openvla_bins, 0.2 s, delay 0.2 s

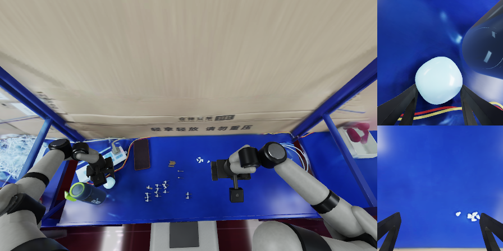R 150 196 658, -1 52 86, -100 1 -3, 89. L -367 245 757, 15 83 54, -88 36 -30, 48. Camera 800, 1 -51 -86

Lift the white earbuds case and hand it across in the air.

128 128 128 128 128 128 252 132 118 114 127 128 128 110
